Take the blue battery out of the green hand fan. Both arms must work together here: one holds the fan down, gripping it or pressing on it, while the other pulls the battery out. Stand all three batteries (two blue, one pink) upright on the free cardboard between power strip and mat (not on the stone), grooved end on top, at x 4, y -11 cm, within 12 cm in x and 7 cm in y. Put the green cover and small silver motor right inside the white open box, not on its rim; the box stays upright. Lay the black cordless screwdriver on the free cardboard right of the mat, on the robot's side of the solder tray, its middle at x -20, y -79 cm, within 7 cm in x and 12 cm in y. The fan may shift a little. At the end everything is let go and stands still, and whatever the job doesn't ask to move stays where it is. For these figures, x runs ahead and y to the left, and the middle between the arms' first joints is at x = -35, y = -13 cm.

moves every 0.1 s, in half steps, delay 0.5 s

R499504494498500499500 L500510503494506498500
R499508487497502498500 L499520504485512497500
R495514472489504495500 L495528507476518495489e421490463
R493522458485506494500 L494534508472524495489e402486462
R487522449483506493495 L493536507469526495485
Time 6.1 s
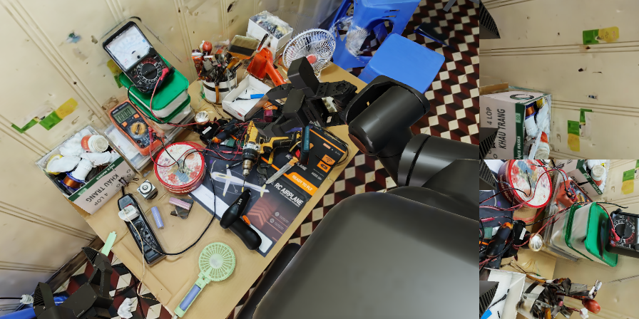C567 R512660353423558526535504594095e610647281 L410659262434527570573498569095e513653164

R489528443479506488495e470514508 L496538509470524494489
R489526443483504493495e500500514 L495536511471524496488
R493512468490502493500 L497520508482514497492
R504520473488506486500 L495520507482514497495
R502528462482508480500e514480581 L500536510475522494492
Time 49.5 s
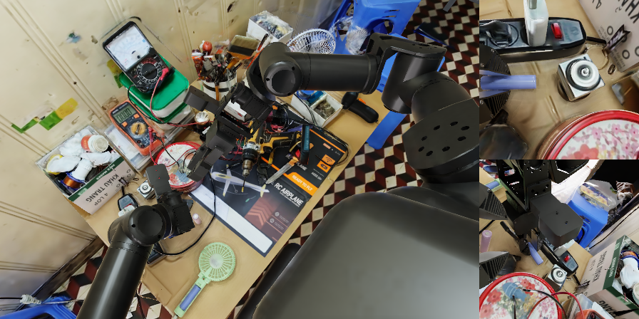C567 R472670312440562450490556582038e587617343 L445712292462592510585531542018e450625212

R488500489 L512444504513504499490
R483502486 L510440507523508502490
R479500478 L510454503530510502490
R476500475 L517464504537514500490
R474500474 L516470499539514501490
R474502474 L516468499538514502490
R476504475 L518470498536514501490
R476504475 L517470497537514500490
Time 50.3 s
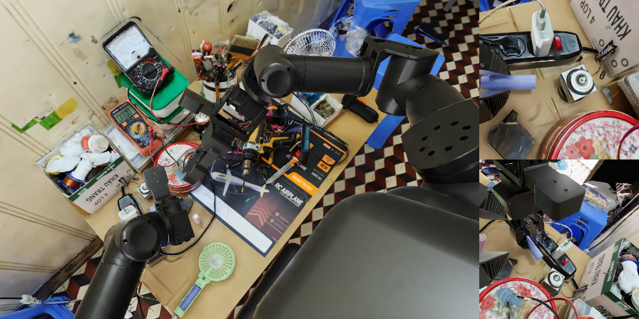C567 R469670309440562449490557581038e584619342 L447702290461590520587528542018e447625204

R477506477 L516472494537514500490
R479508478 L515474493536512501490
R481512482 L516474494536512501490
R480514483e483520486 L516474494536512501490
R482516484e484520484 L515476493536512501490
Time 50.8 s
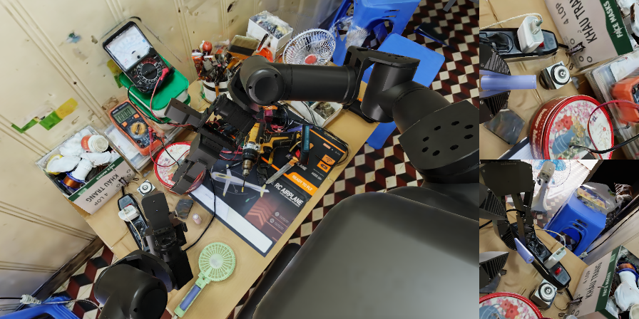C567 R462670303440562449490557581038e577622340 L450695291465576555591515538018e445625182

R484516484 L513478492536512501490
R492512494 L503490492519506501490
R493512493 L501498496510504500490
R490514493 L500486503514504500490
R490514490 L498492499513504502490
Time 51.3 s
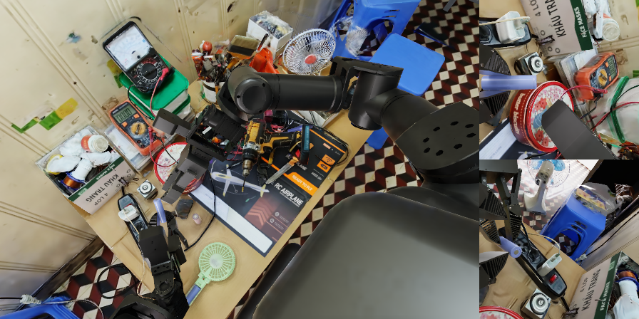C567 R457672297440562449489557581038e572626338 L453687290473551581596505529018e448624164

R492508497 L500496500507502500490
R494506498 L497496500
R492508497 L496494502
R493510493 L496494502
R495506497 L498494503
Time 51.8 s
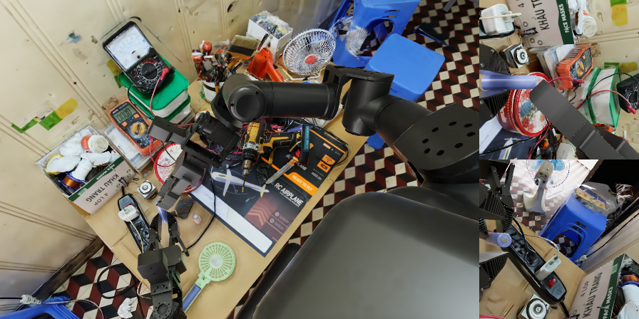C567 R454675295440562449490557581038e569629336 L455684289478536591597500523018e451625159

R497506498 L498494503
R497506498 L498494503
R497504498499500502462 L498496503
R499504502500502500462 L498496503
R502506501500502500472
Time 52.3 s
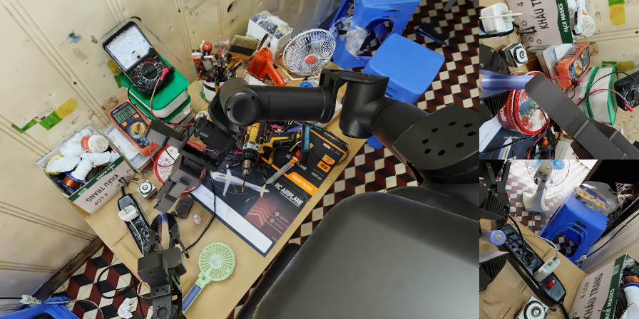C567 R452676293440562449490557581038e567629335 L455684289479534591597500523018e451625158

R503504495500500500483
R503504495500498500483
R502502497500498500483
R502502497
R502502497
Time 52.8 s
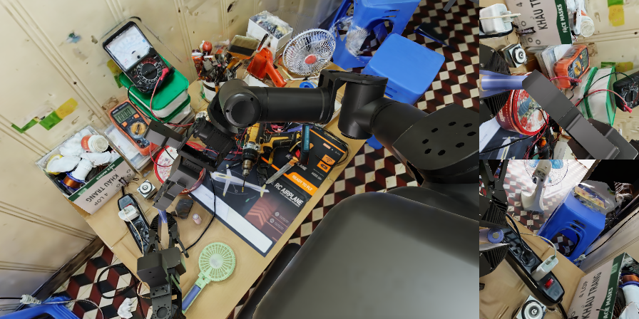C567 R451677294439561449490557581018e567630334 L455684289478534591597500523018e451625158

R502502497
R502502497
R502502497
R502502497
R502502497
R502502497
R502502497 L500498500500500500521
R502502497 L500498500500500500521
L501500498500500500518
R497496505 L503512492497500500508
R497496505 L506508482
R497498505 L504502473
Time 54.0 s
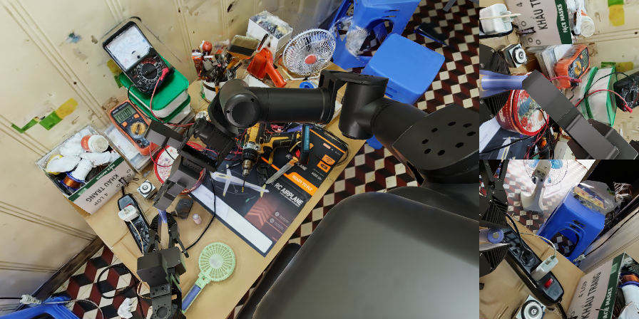C567 R451677294439561449490557581018e567630334 L455684289479534591597500523019e451625158

R495504504506502502490 L510492458
R492510501513502502490 L514488446497502500500
R487522493524500505490 L517500446486508502500
R481530492531498508490 L516508453478514504500
R484532488533498509490 L512508459472518505496
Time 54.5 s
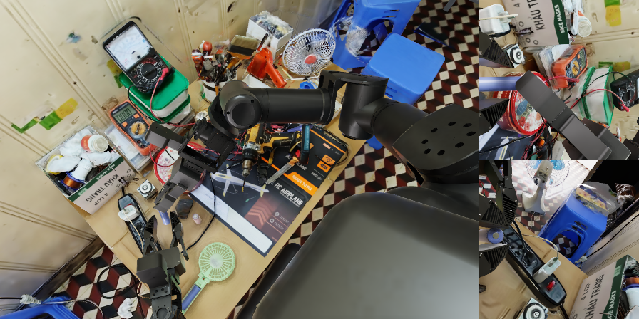C567 R452677293440561449489557581018e567630334 L455682288478534592597500523038e451624157

R483532490533498509490 L511512461468520507500
R482534487534498507490 L510512463469520510495
R481534489536498508490 L508514464470520508500
R483532490533498509490 L508514464470520508500
R485534490530500506490 L507512463469520510500
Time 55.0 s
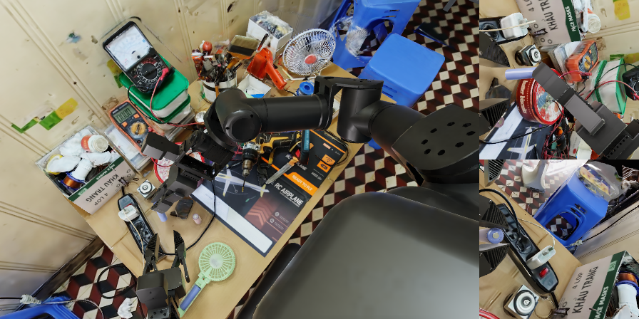C567 R448682294436567463488539591018e566632332 L459683276484544588599504515038e450616149

R490538490519500504490 L508512464470520508500
R497544490509498501490 L507512466470520508500
R501542498 L509514467470520508500
R502536497e503516482 L510512468470522508500
R501522498e503514485 L510512465467522508494e485512538
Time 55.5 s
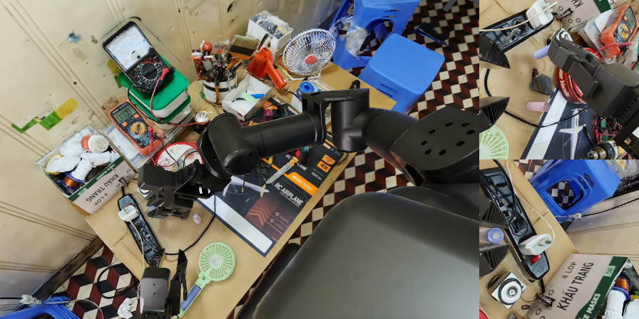C567 R443691294431571485486507599018e562635328 L462688266496568573599512494033e447607147

R503512500 L509512467469520510494e485516546
R499504502 L512514469471520506494
R499504502 L513516465468520507500
R502504501 L508516464468520507500
R502504501 L506514470473518507500
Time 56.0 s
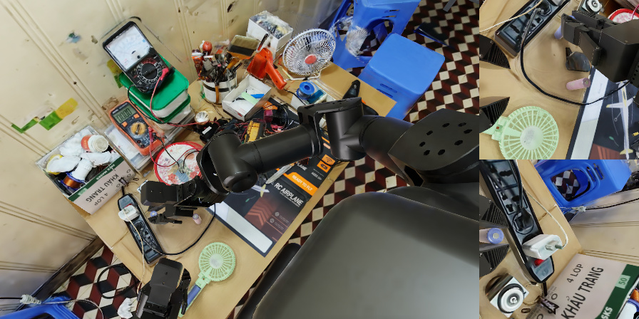C567 R442700292430570489485500599018e561638325 L465693255503587550595513471033e442606154

R502504501 L501512478481512506500
R502504501 L506510482485510504500
R502504501 L502510480485510504500e487482540
L504508483486510502500e485476541
L495506487489506505500
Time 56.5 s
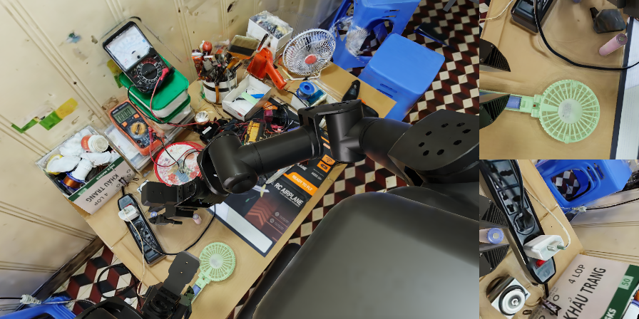C567 R442700292430570489485500599018e561639324 L468697246504597522587508451027e438608168

L498506486489506505500
L500504490493504503500e491480526
L501504491494504501500e489474526
L493504490490504503500
L499506487489506502500
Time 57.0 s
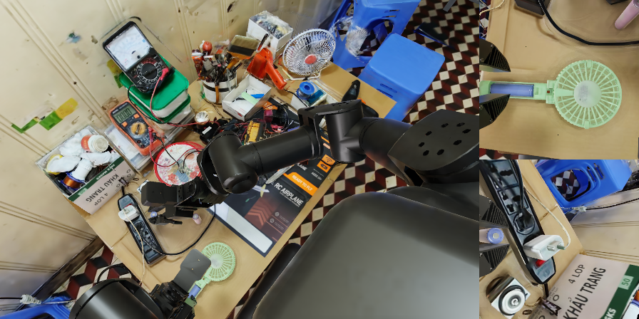C567 R442700292430570489485500599018e561639324 L469699242502600509582503442027e435607178

L500504493493504503500
L498502496e496488509
Le497486505
L494500498
hold
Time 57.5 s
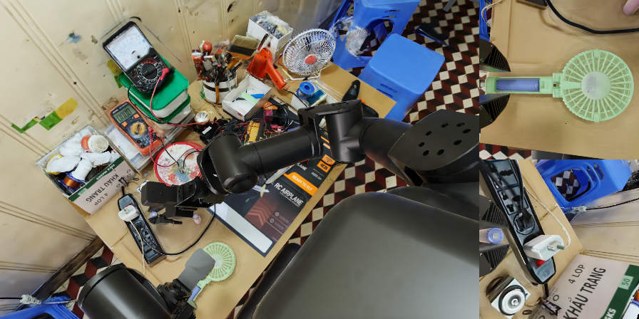C567 R442700292430570489485500599018e561639324 L470700239501600501579500439027e434604184

hold
hold
hold
R502502501500500500521
R502502501500500500521
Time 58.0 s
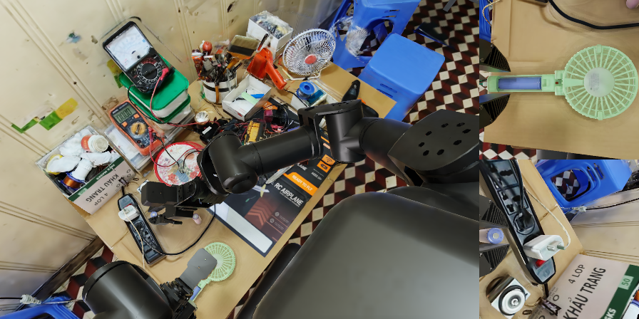C567 R442700292430570489485500599018e561639324 L470700239500600500578500438027e433603187

R503502500500500500518
R501496498500500500507
R506480499
R512464501
R520446500
R529436494500498503500
R537454480498492506493
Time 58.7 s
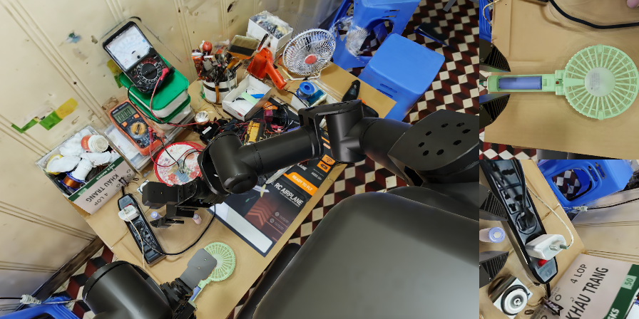C567 R442701292430571490485500599037e562639324 L470700239500600499578500438027e433603187

R542480469498488506493
R549502459497486505490
R549506452497484505493
R553510454498484506490e548502498
R551508453498484506493e548502495
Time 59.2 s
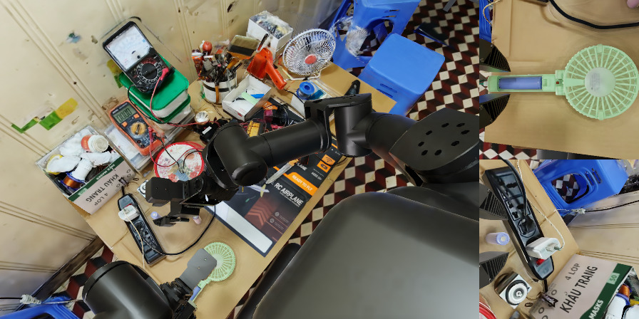C567 R448691291430570489484500599037e566637327 L470700239500600499578500438027e433602187

R552510451497486505490
R551506453497486505493
R554508452497484505490
R550508454498484506493
R551510456497484505493
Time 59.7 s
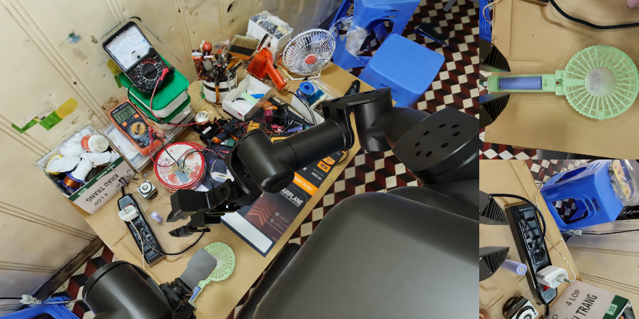C567 R460691282428566478471500596024e578635329 L470700239500600499578500438027e433602187

R547508458498486503500
R533506472499492502500e523500492
R524502473498494503493e521502491
R522502479498494503494
R524504480499492502500
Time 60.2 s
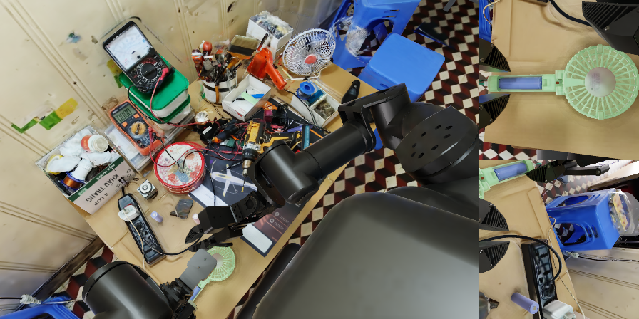C567 R472693270428561467459500591011e587633330 L470700239500600499578500438027e433602187

R519502484499494502500
R514500483
R510500490
R507498493499498502500
R507500493499496502500
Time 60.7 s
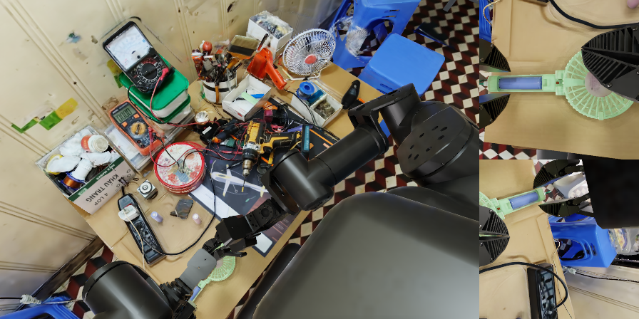C567 R480695264430559461452500587000e593632329 L470700239500600499578500438027e433602187

R510502490
R510502493499498502500
R509500491
R506502495
hold
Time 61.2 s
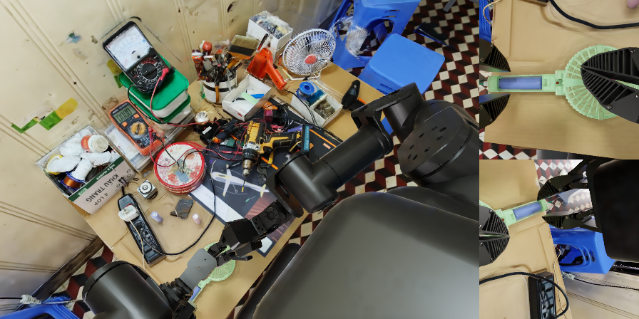C567 R483695261430558458449501586000e594632329 L470700239500600499578500438027e433602187

hold
hold
R499506502502498501500 L502510501500498500500
R499514502 L503518500
R500522503500498500500 L506526499501498498500
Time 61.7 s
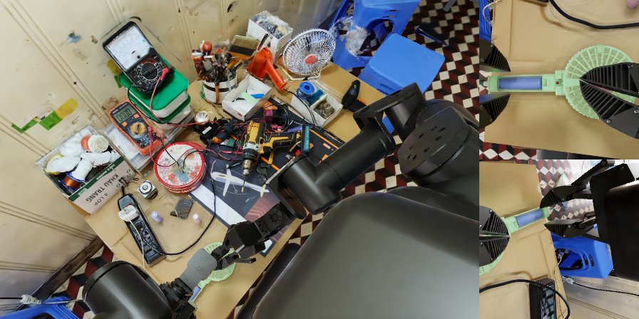C567 R485695259430557457448501585000e595632329 L470700239500600499578500438027e433603186

R499522502 L506528499e498490513
R500522503501498498500 L505526496498498499500e496486519
R500518500 L497518498
R499512502 L498516499
R497508500 L502514501
R499508502 L504514501e500492514
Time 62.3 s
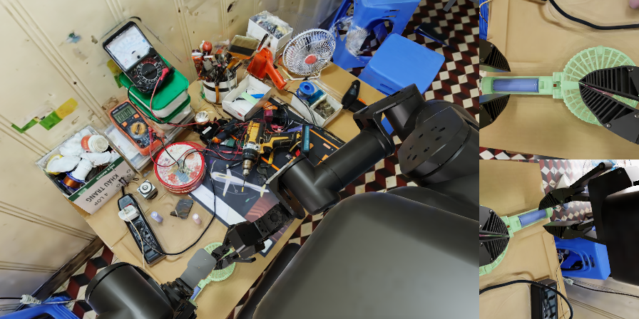C567 R485698260430557456447500585000e595632329 L470704239500600501579500439027e434604187

R500508500 L504512501e498490516
R500506500 L498508499
R500506497 L500508500
R500506500 L502506501
R502506501 L503504500500500500474
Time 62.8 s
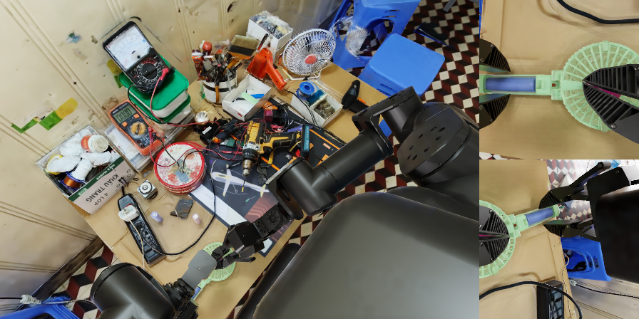C567 R485702260431558456446500584000e595633328 L470709239500600500580500440027e433603189

R502506501 L503502500500500500474
R502506501 L503502500500500500483e500494507
R502506501 L503502500500500500483e500494507
R503506502 L502502501498502499483
R503506502
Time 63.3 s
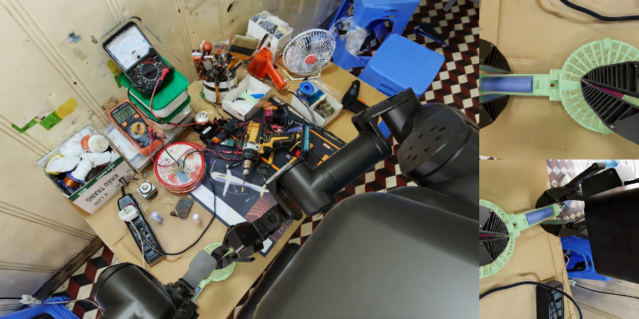C567 R485702260431557456446500584000e594633327 L470710239500600500580500440022e433602191

R503506502
R503506502
R503506502
R503506502
R503506502
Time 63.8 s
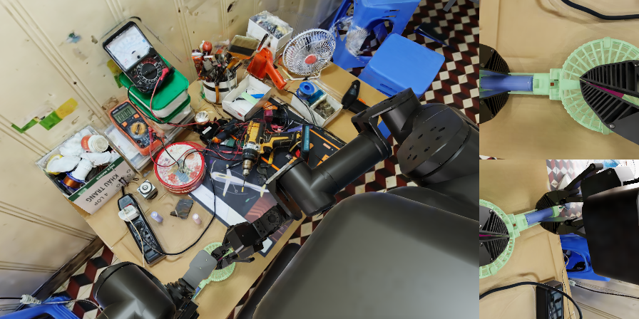C567 R484702260431557456446500584000e594634327 L470711238500600499580499440018e433601191

R503506502
R503506502
R503506502 L503494500
R503506502 L502488501
R503506502 L502470501
R503506502 L502456501
R503502502 L499444512506498499490
R503498502 L494440523512494497490
R499470509497500498514 L488454541522490493490
R493442517494502498505 L488470555529486491490e497478449
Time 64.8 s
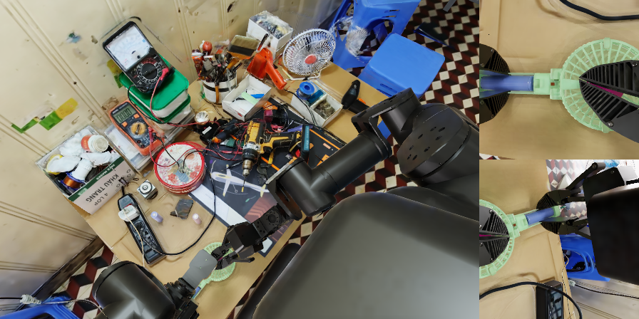C567 R484702260431557456446500584000e594633327 L470709238500600499580499440018e433600191

R474426533490506500507 L488480551527486490490e499488453
R468432541486510500500 L490486542521488491490
R466438547487510498505 L492490539520488492490
R468442548485510497509 L493488541521488491490
R464442550484512498508e503486510 L491488540523486489490
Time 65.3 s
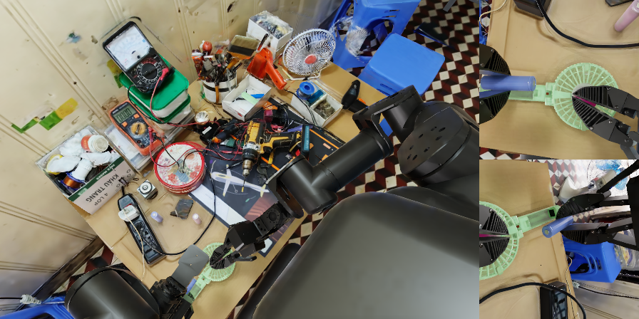C567 R486700261433559455446503584004e595632329 L469697245504599510583502445018e431594184

R468450548487512498506e503490507 L490490537520488492490
R470454550483514496509 L490490542521488491490
R466454554479514495508 L490486552528486488490
R471466543487510498506 L490490535517488493490
R474472543485512497509 L493492534519488491490
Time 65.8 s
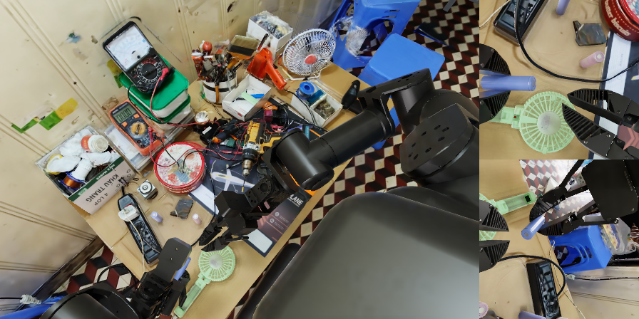C567 R480687271431556453454517587012e595626334 L466693256510594532589506455018e432593174

R472470546477516494507 L488482555528484488490
R465470556477518494512 L483486554529482487490
R466472552477518494509 L484486560531482488490
R465478539480516493511 L484486557531482488490
R465484529485512497508 L488488551528484488490e513540495
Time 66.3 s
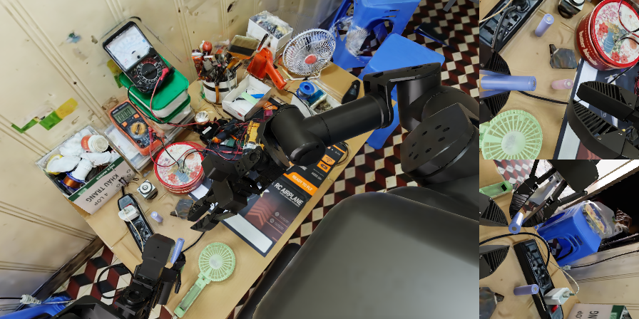C567 R474678283430553452465533588023e595624336 L464690267513585551594506467018e434596167

R475488514490506500505e487516491 L494494533517490493490e511530498
R475494504e484520488 L497496522511492495490
R470500498 L495492524511494495490
R477498498499502502500 L500496517508496496490
R479498495 L501500506
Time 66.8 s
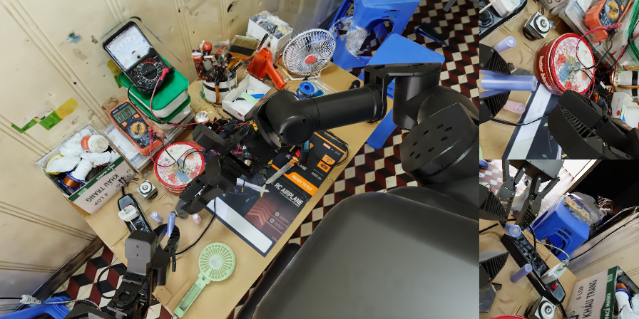C567 R467674294427549453482553583038e592624336 L460685283511566575598503483018e437602164

R480500490 L502498504
R481498489 L500496503
R485498494 L500496503
R485498494 L500498503
R488496496
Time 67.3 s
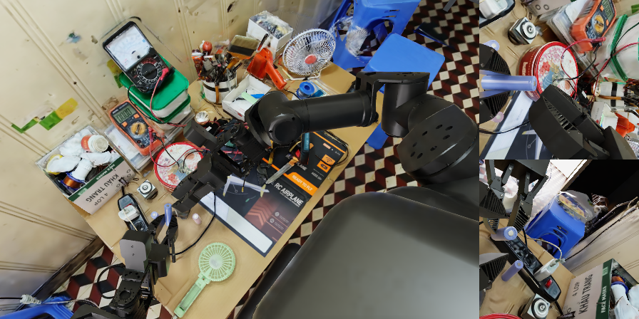C567 R462675294426548453484556582041e588628334 L458685288510558581599500488018e438607164

R488494496
R488496496
R487496493
R490496497500500503460
R491492499500500503460
